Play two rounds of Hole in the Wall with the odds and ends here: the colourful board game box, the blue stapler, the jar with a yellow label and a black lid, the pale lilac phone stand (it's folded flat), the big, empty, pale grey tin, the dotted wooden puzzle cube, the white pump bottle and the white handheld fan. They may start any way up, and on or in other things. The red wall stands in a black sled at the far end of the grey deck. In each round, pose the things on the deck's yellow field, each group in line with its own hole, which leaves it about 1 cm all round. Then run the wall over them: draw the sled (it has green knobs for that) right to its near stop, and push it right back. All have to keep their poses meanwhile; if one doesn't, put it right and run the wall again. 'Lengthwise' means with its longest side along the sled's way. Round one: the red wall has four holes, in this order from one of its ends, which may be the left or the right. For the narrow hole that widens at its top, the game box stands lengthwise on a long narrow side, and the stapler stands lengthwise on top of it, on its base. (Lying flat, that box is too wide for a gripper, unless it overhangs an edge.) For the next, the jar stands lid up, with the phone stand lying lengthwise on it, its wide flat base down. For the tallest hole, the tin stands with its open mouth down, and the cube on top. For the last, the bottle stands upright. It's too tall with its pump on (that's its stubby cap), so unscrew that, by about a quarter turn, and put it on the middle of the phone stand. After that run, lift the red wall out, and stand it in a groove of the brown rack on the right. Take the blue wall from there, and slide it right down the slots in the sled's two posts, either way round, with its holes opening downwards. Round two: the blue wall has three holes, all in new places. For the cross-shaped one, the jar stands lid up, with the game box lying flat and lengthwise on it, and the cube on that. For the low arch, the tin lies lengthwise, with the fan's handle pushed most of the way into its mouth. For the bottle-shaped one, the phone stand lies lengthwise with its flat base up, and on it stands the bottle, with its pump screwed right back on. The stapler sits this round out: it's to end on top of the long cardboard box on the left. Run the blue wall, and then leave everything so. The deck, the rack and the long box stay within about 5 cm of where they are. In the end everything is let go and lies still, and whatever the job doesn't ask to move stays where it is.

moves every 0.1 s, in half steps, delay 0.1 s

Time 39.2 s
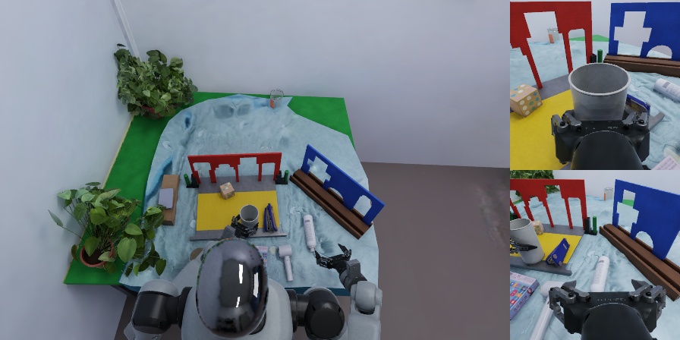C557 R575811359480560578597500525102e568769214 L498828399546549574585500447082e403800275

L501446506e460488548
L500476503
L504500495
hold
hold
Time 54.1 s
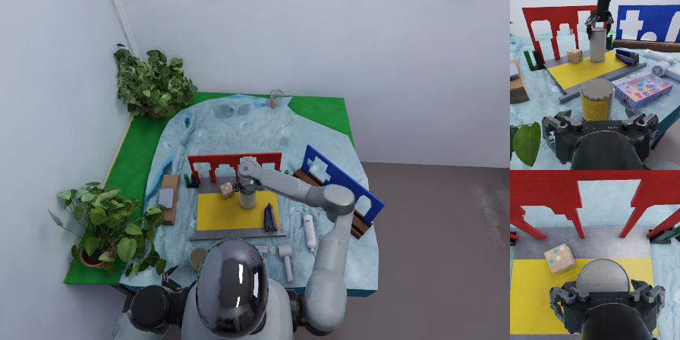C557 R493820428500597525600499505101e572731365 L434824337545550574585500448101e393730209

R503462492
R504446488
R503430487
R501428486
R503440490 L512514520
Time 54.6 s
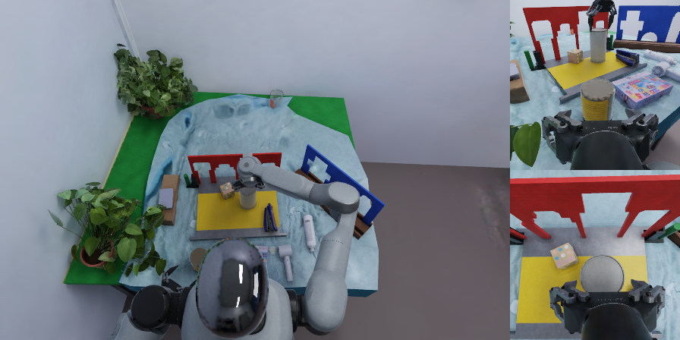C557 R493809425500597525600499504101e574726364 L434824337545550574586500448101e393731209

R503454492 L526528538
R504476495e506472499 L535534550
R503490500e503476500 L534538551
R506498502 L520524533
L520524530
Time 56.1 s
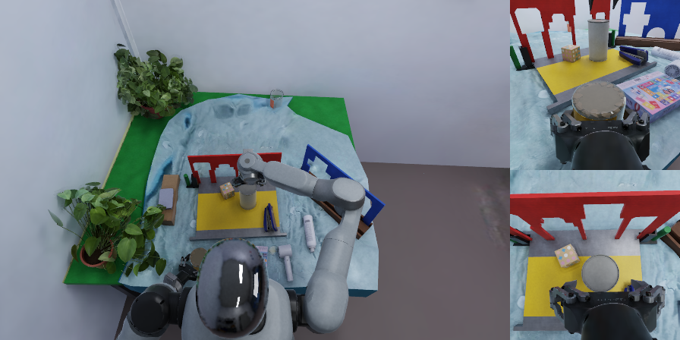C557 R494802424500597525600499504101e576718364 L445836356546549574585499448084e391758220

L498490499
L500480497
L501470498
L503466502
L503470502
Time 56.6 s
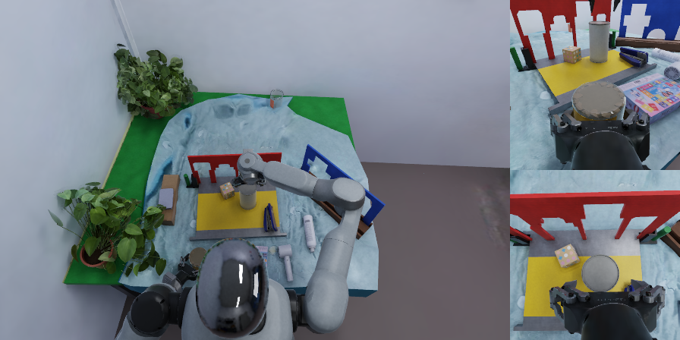C557 R494802424500597525600499504101e576718364 L445833355545549574586499448084e391756219

L503476500
L503480500
L502482501
L502482501
L503484500
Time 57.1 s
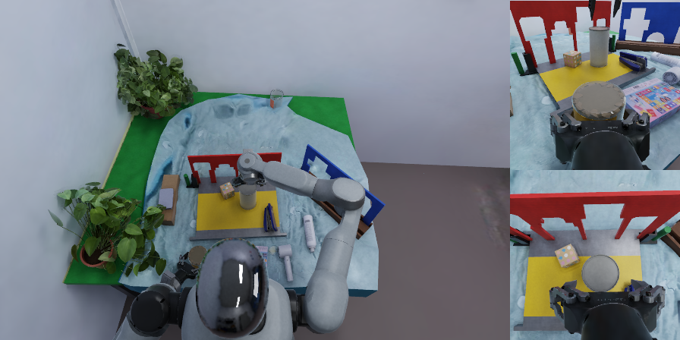C557 R494802424500597525600499504101e576718364 L445829355545549574586499448084e390754218

L503484500
L503488500
L502494501
hold
hold
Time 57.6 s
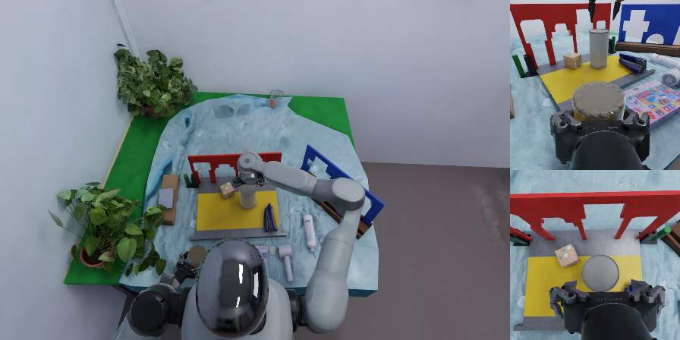C557 R494802424500597525600499504101e576718364 L445827355545549574586499448084e390753218

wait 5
R501490476502496504500 L508494503508502506490
R504478450504492505500 L514490508514504511490
R507468435504490508500 L523490510517506513490
R506464434504490508500 L524488511519506515490
R507466432504490508500 L524488511519506515490
R503478457504492505500 L515492507511502509490
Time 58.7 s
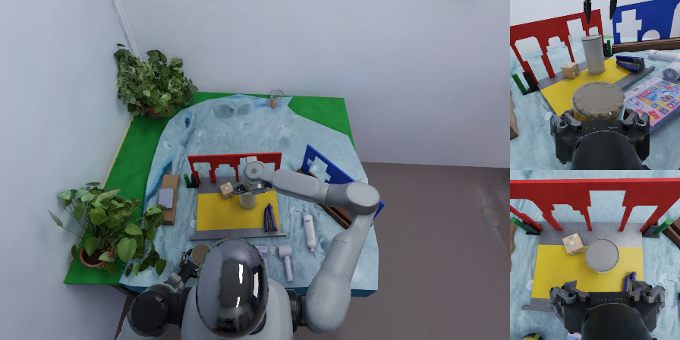C557 R495796411493596528599504511101e586716359 L449825357544544578582517445084e391754218

R503478457504492505500 L515492507511502509490
R504474445505492506500 L518490509516504512490
R507466432504490508500 L524486511520506513490
R504478455504492505500 L514494505511504509490
R505478458504494505500 L514494505511504509490
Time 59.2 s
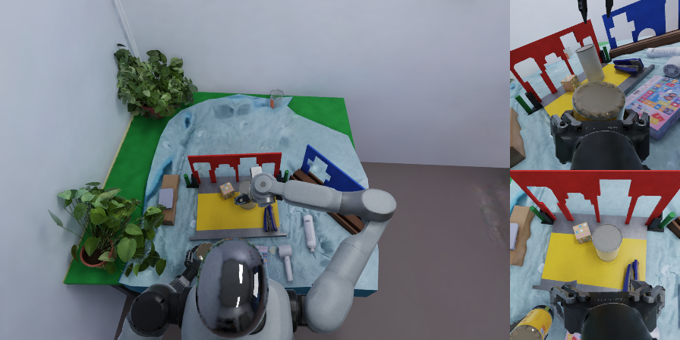C557 R496790398486594529598509519101e596715353 L453823359543538582577532445084e392756218

R504474445505492506500e536482470 L518492509516504515490
R506466434504490508500e542480462 L523490510519504515490
R507478458502492504500 L514494505509504507490
R507478458504494505500 L514494505511504509490
R506472446505492506500 L517490511517504513490
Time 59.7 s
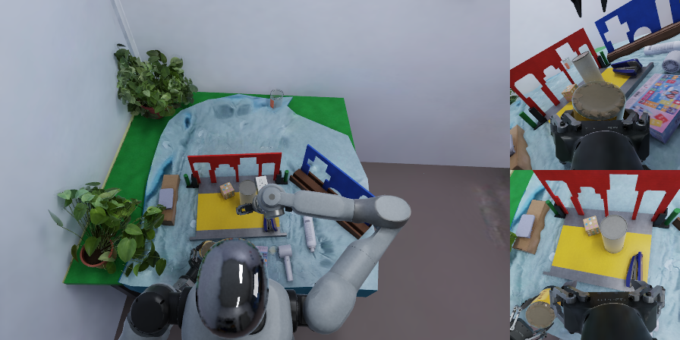C557 R496785386480593530596513525101e602712347 L457821361542533584572545446084e393758219

R505468431507488508500 L523488510519506515490
R503480457504492505500 L514494505511504509490
R502492484 L518492509516504512490
R502496501 L527486514524506521490
R503496502 L535484514528508522490
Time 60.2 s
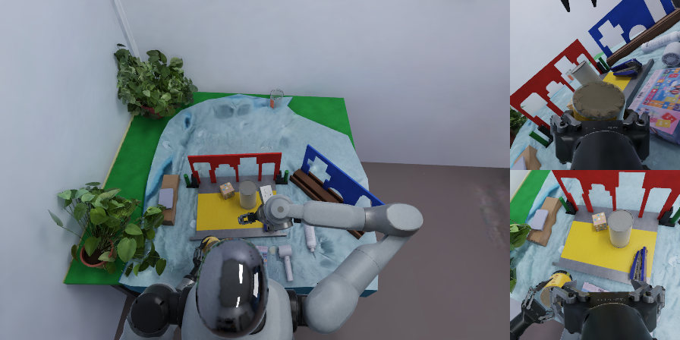C557 R497781376474591532594516531101e608711341 L461818363542525587560564452084e394762221

R503498502e501484496 L535484514528508522490
Re500484497 L532486514527508524490
R503500502 L532484514527510524490
L532486514527510524490
L533486516529508525490
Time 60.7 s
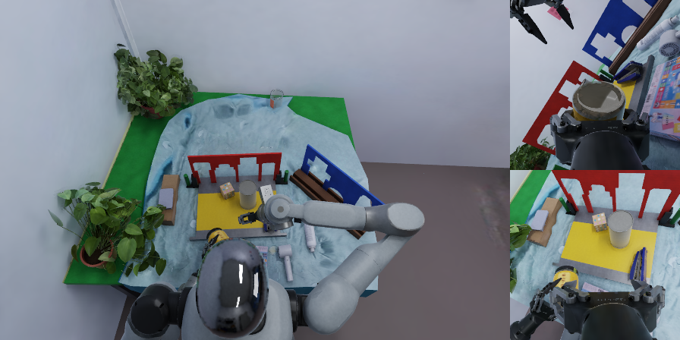C557 R497780376474591532594516531101e608709341 L469814367545514588543584465084e396768224

L533486516530508523490
L532484514528508522490
L532486514527508524490
L532484514529508525490
L532484514529510525490
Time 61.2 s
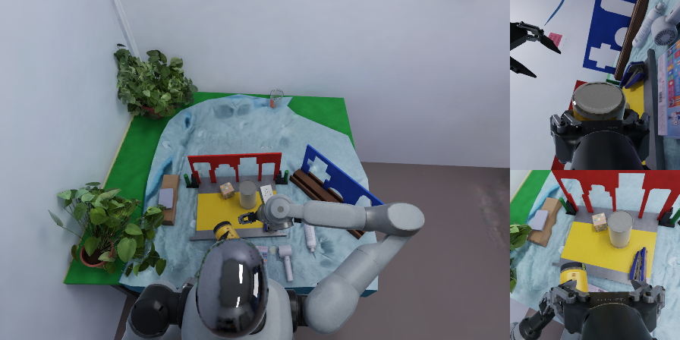C557 R497780376474591532594516531101e608709341 L478810371552501586518598489084e396776231

L532486514527510524490
L532484517530508523490
Re500488497 L533482516530508523490
Re500488497 L532484514527510524490
L532484514529510525490
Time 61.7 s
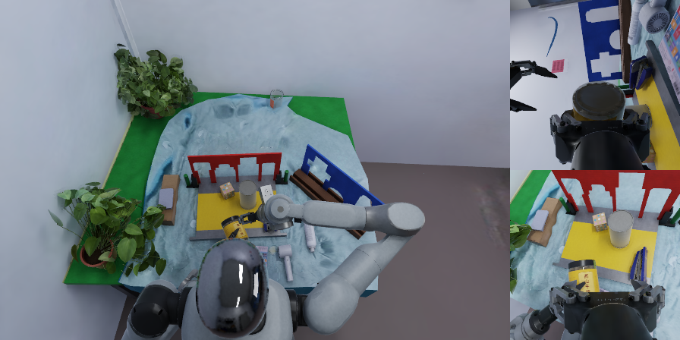C557 R497780376473591532594517531101e608708341 L486806375560492580495599514084e395782240

L532482514530508523490
L535482514530508523490
L521488509517506513490
L515490509514504511490
L519490508517506513490
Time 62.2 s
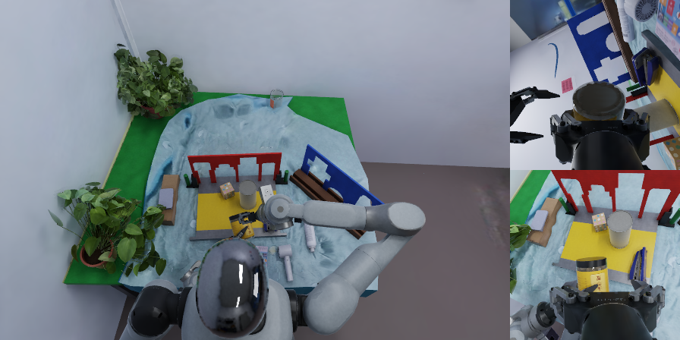C557 R497780376474591532594516531101e608708341 L493803378567487573479591535084e393787248

L520486510519506515490
L511492506511502509490
L510494503508502506490
L510494503509504507490
L511490506512504507490
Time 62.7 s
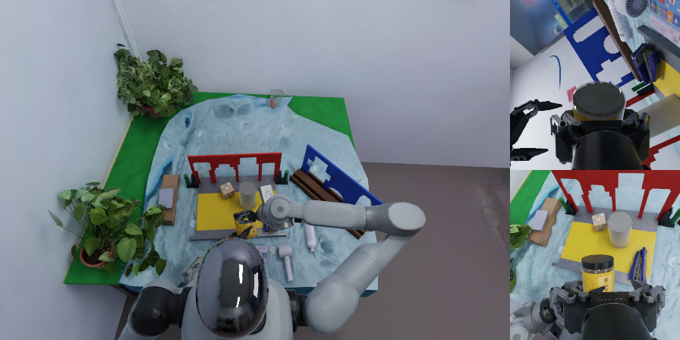C557 R497780376474591532594516531101e608708341 L497802379571486569472585545084e392789253

L512492504512502507490
L512492504509502507490
L512492504509502507490
L508492503508502503490
L503494500
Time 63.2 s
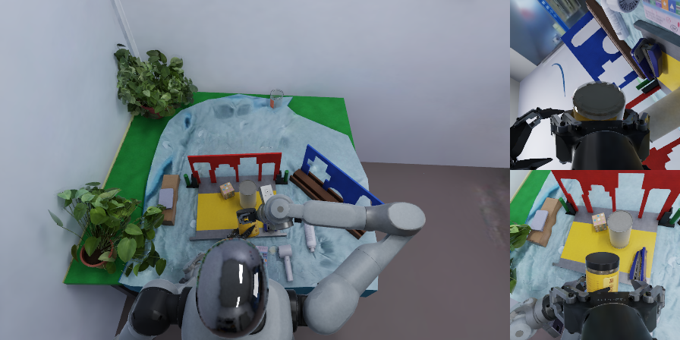C557 R497780376474591532594516531101e608708341 L499800381574486566468578553084e392790256

L500498500
hold
hold
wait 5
R494524505
R489548511500502500500
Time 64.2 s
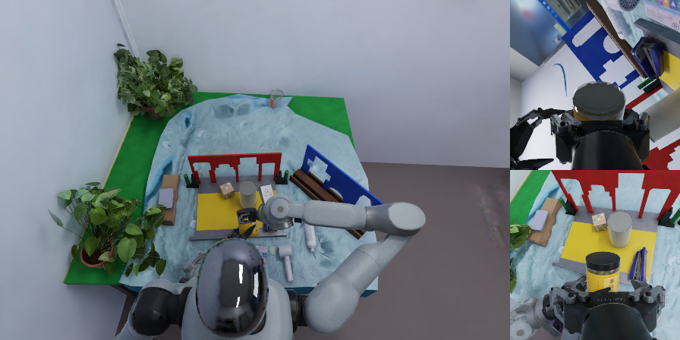C557 R497781377473591532594516531101e608708341 L499800381574485566468578554084e392790257

R486564512
R486560512
R490546510e488540516
R491538508e490540513
R491532508
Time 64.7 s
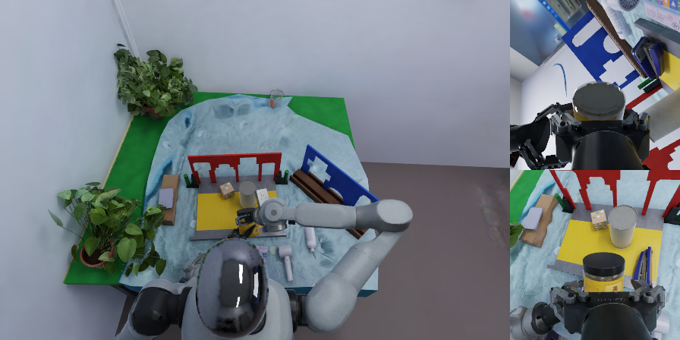C557 R494793380474591533594516530101e605715345 L499800381574485566468578554084e392790257

R491528508
R494524505
R495518504
R498516503
R496514505e498522503
